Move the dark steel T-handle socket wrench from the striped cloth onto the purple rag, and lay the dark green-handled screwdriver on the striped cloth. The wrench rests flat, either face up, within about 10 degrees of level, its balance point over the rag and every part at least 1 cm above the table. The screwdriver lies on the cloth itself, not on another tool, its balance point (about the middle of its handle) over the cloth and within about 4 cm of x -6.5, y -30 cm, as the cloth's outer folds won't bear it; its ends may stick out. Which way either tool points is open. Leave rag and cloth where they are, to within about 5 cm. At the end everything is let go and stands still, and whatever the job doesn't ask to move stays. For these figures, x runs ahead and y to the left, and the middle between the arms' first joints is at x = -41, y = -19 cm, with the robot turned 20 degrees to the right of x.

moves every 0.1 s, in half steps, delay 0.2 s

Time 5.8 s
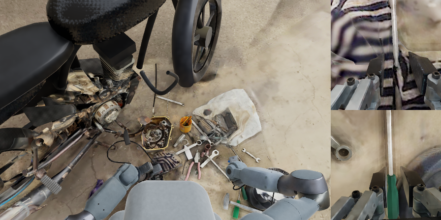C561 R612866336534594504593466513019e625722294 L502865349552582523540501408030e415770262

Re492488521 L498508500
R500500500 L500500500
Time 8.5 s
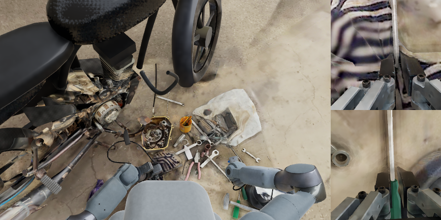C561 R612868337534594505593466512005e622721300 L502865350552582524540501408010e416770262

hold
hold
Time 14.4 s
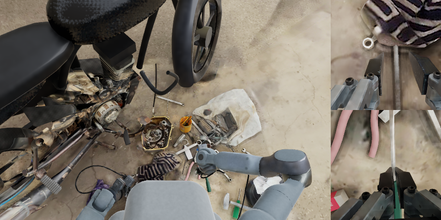C561 R560850343514599502598486513005e614718312 L465861336537582544577500436032e406761227

L504512504500500500495
L504510504500500500495
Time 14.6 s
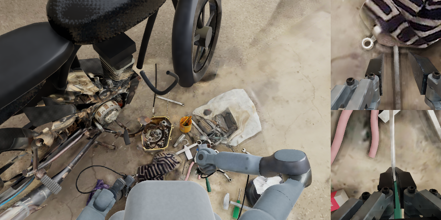C561 R560850343514599502598486513005e614718312 L466862336537582544577500436028e406761228

L504512504
L504510504
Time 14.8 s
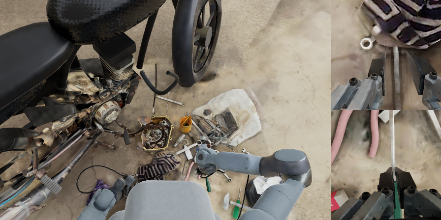C561 R560850343514599502598486513005e614718312 L466863336537582544577500436026e407762228

L504512504
L504514506
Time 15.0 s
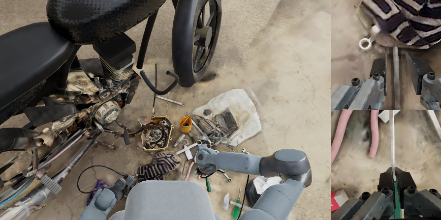C561 R560850343514599502598486513005e614718312 L467865337537582544577500436024e408762229

L504512506
L502508502
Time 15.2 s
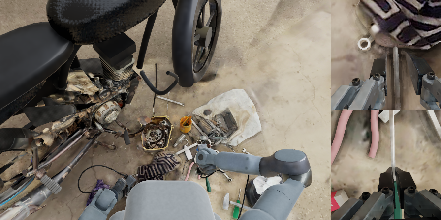C561 R560850343514599502598486513005e614718312 L467866337537582544577500436024e408763229

L502506500
L500508500
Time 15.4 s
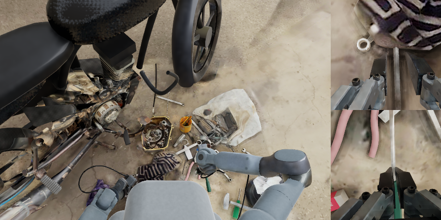C561 R560850343514599502598486513005e614718312 L467867337537582544577500436024e409763230

L500508502
L500504502500500500477
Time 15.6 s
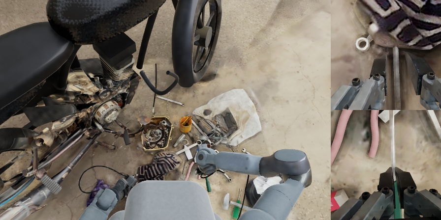C561 R560850343514599502598486513005e614718312 L467868337537582544577500436024e409763230

L502500502502500500477
L502500502502500500487
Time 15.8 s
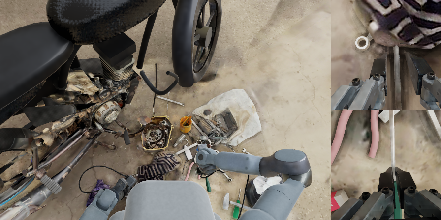C561 R560850343514599502598486513005e614718312 L467868338537582544577500436012e409764230

L502500500500500500492
L502498500500500500492
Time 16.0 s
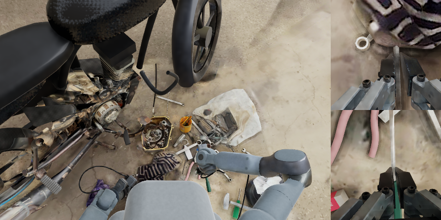C561 R560850343514599502598486513005e614718312 L467868338537582544577500436009e409764230

L502498500500500500492
hold
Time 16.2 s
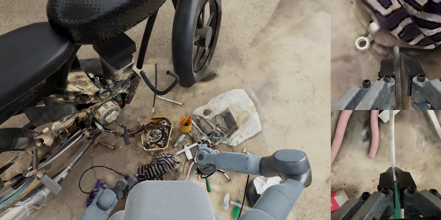C561 R560850343514599502598486513005e614718312 L467868337537582544577500436009e409763230

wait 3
L500478500
L500456500
R476500506500500502496 L494434500
R453500510500500506496 L490426499502496500492
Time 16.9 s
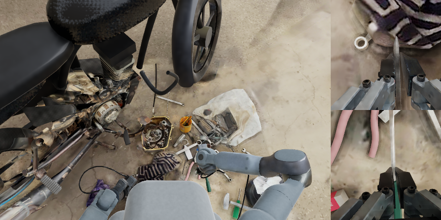C561 R560850343514599502598486513005e613718312 L467865337536582544577500436009e408762229

R460500507 L492452501
R458502505498500504496e475502520 L478468496500490498492
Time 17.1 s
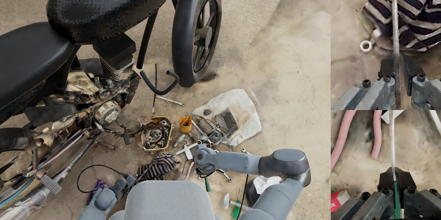C561 R555850345512599503598488513005e612719313 L466858336536582544578500437009e406761227

R442504506498500506496e466506527 L455474487498482498492
R433502511499498508496 L449476486500482500492
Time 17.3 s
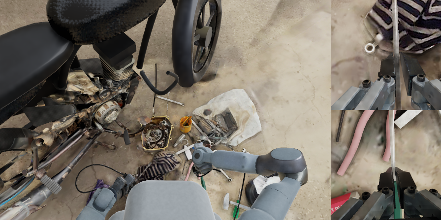C561 R552850345510599502599489513005e610719315 L465855336535582545579499439009e406759224

R439502511498500506496 L447482484500480500492
R433502513499500508496 L440488481498476500492
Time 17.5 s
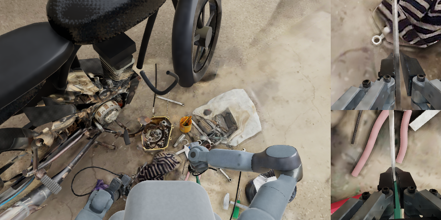C561 R545850346507600502599493514005e606720317 L459852334532582547583499445009e406757220

R433504511499500508496 L442492480498476500492
R435504511499500508496 L442496482498476500492e501480466
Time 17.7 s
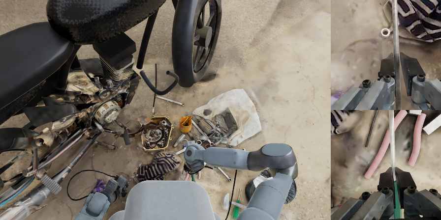C561 R538850348504600502599496514005e603721319 L453851332528583549588499452009e407755215

R431504509499500508496 L438498481498476500492e500480468
R435502509498500506496 L440498481498478500492
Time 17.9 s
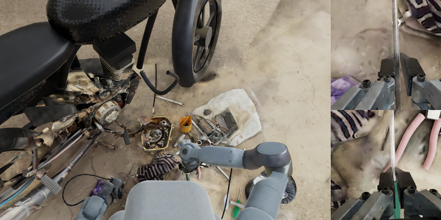C561 R531850349501600501599498514005e600723321 L448851330524583551592498460009e407754211

R435506509500500506496 L438502481498476500492
R431508511501500508496 L434504479500474500492
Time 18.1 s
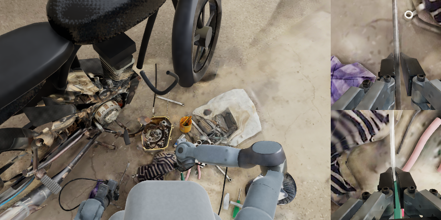C561 R524850350499600501599501514005e596725322 L442851328519584551595498468009e408752208

R440508507498500506496 L440504481500478500492
R442514508498500504496 L440510479498478500492e503486482
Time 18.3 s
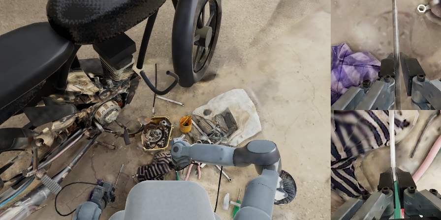C561 R515850351495600501599504514005e591727324 L434851325514584553598498478009e411751204

R441520511 L436510481498476500492e501488484
R452516506498500502496 L448510482498482502492
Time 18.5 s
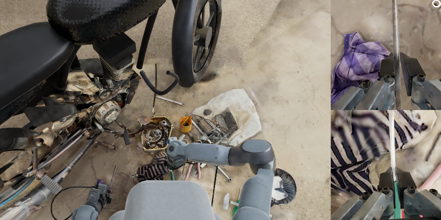C561 R509852353494600501599506514005e586729325 L429852323510584553599497486009e412749202

R464518505 L467506488498488500492
R470522504 L479502494500492500492
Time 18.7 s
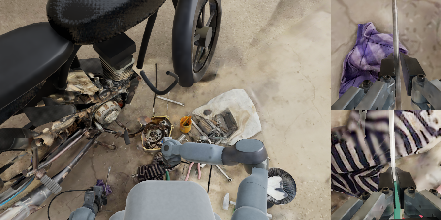C561 R505853354493600501599506514005e582730326 L424853322506585553600498492009e413749201

R468520500 L478502496500494500492
R476516500 L484502495500494500492e482490501
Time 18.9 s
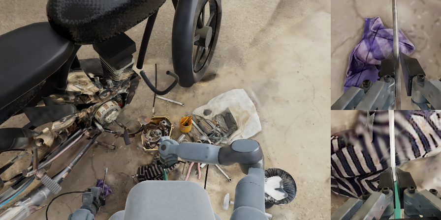C561 R502855354493600501599506514005e580731326 L423853321505585553600498494009e413749200

R486512501 L488502499e476490506
R488510499
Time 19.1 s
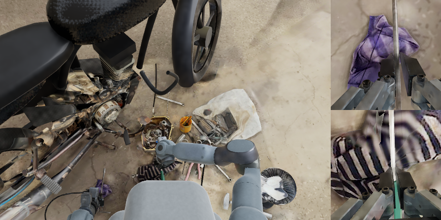C561 R499856354493600501599506514005e576733327 L421854321504585553600497497009e411748200

R488510499
R486510499
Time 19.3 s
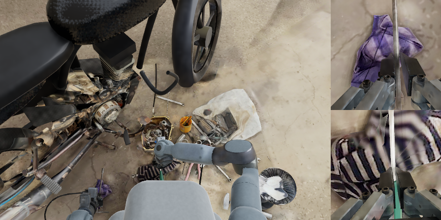C561 R499857355493600501599506514005e575733327 L421854320504585553600498497009e411747200

R486512499
R488510499 Le479490508
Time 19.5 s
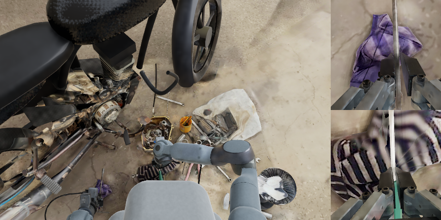C561 R497858355493600501599506514005e574734327 L421854320504585553600498497009e411747200

R488510499 Le475490508
R494506498
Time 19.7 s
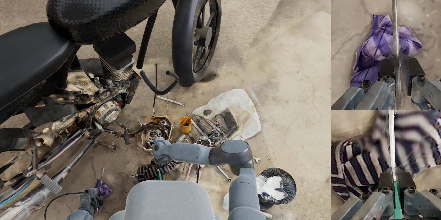C561 R496859355493600501599506514005e572734327 L421854321504584553600497497009e409747201

R498504496
R500502496
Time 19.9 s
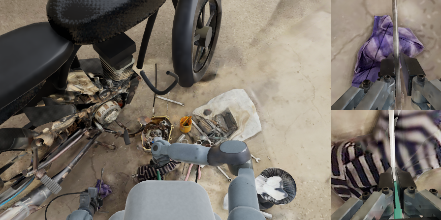C561 R495859355493600501599506514005e572735327 L421854321504585553600498497009e407746202

hold
hold
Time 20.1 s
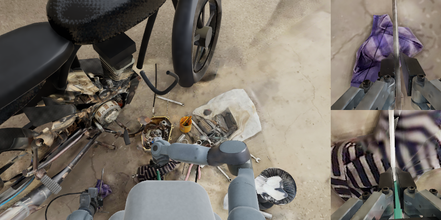C561 R495859355493600501599507514005e571735327 L421854321504585553600498497009e407746202

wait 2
R500506498 L498506500
R500512498 L498510500
R498510498500500502496 L498510500
R500510498 L500510502e485498511
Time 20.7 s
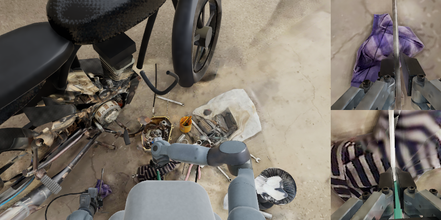C561 R495860355493600501599507514005e571735326 L420855320504585553600498497009e407746202

R504514498 L500512502e481498514
R506512498 L500512502
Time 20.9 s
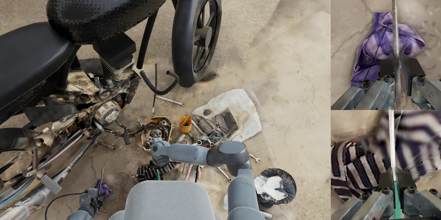C561 R494861355492600501599508514005e571736326 L420856320504585553600497497009e406746203

R502512498 L500512502
R500512498 L498512502
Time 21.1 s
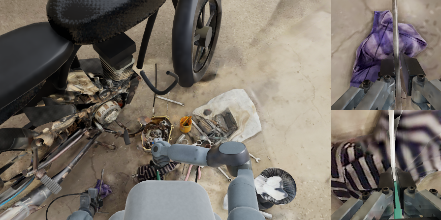C561 R495862355492600501599508514005e571736326 L420857320504585553600498497009e405746203

R502512498 L498510502
R502512498 L500512502e489500511
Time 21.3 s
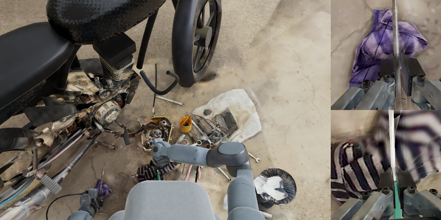C561 R495863355492600501599508514005e570737326 L419859320504585553600498497009e405747204

R500510498 L500512502e487500513
R502508496 L498512500
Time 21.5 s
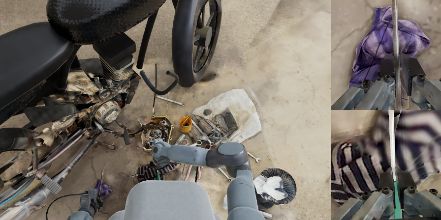C561 R495864355492600501599508514005e570737325 L420860320504585553600497497009e404747205

R502508498 L500508500
R502510498 L500506502
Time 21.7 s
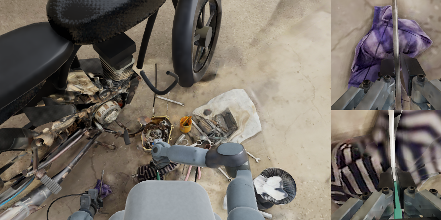C561 R495864355492600501599508514005e570737325 L419861320504585553600498497009e403747206

R502508498500500500520 L502504504
R502504498500500500520 L502502504
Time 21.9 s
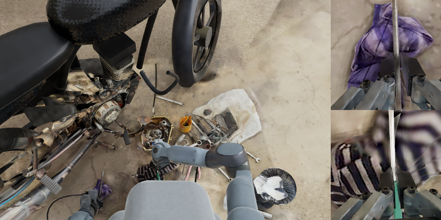C561 R495865355492600501599508514005e570738325 L419862320504585553600498497009e403747206

R502504498500500500515 L502500504
L502498502
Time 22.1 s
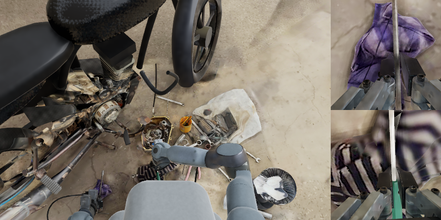C561 R495865355492600501599508514021e569738325 L419862320504585553600498497009e403747206

R504502498 L502498502
R504502500
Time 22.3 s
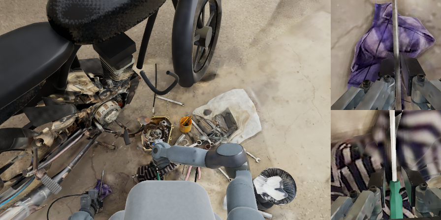C561 R495865355492600501599508514023e570738325 L419862320504585553600498497009e404747206

R504502500
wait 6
R500482500 L500504502
R500464500 L502506502
R502450502500498500510 L502506500
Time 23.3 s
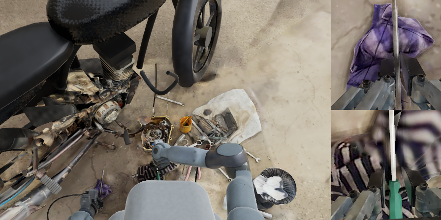C561 R496865354492600500599507513023e570737325 L419862321504585553600498497009e404747206

R504444500500498502510 L502504498
R516444495500500502532 L500502498498502500514
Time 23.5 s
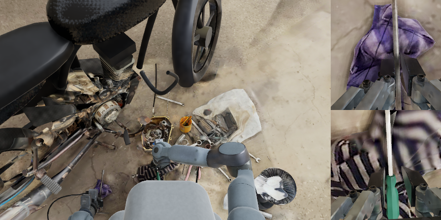C561 R497859354493600500599507514028e574734326 L419862321504584553600498497009e404747206

R525444492500500502527 L500502500498502500512e487496509
R529446490500500502540 L500502500498500500519
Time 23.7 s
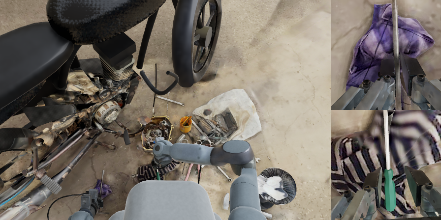C561 R499855354493600500599507514040e577732327 L419862321504585553600498496011e403747207

R531446490500500502532e554478492 L502504498500500500512
R523456490500498502537e543482491 L500484498500500500511
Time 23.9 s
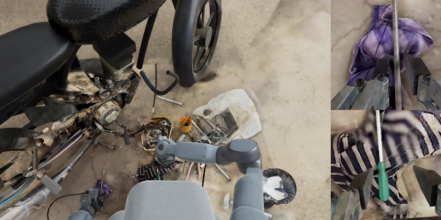C561 R503850353493600500599507513064e582729326 L420862321504585553600497496022e403747207

R515464493500498502523 L498464496498500500506
R504478496500498500512 L499444488498500500528
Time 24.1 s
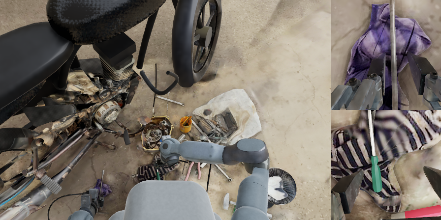C561 R506846352493600500599507513088e587727326 L420861321505585553600497496030e402746207

R498490500 L502436480500500500526
R494494500 L502446478500500500517e472454480
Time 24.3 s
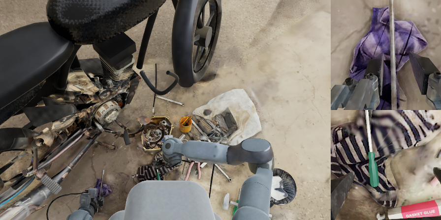C561 R508844351493600500599507514100e589726325 L420855320505585553600497496041e401743204

R494496500 L502458478500500502535e471456486
R494496500 L502466478500502502532
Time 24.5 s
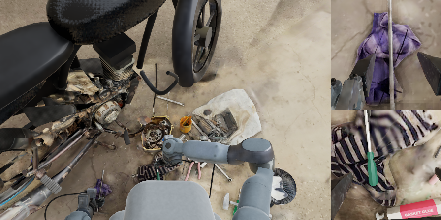C561 R508844351493600500599507514100e589726325 L420848318504585553600497496062e398738202

R494496500 L506472475498500500522
R494496500e497488508 L501476482498500500506
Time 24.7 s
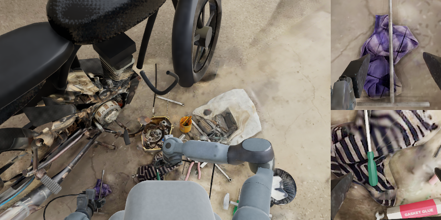C561 R508843351493600500599507514100e589726325 L421845316504585553600498496085e397735200

R494496500e497486508 L501482486e482474497
L499490488e480478504
